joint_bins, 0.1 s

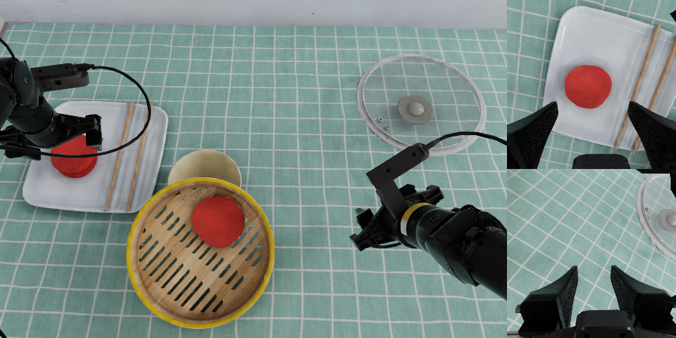R joints 23 94 -45 -19 11 7, 355 -161 78, 58 15 -80, 50 -84 21, 46. L joints 5 119 -97 2 62 -7, 454 364 79, 18 5 -98, 22 -98 -1, 98. Camera 86 29 683, 48 1 -88, 2 -100 0

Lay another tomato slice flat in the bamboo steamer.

128 128 128 128 128 128 117 129 130 126 128 129 128 251
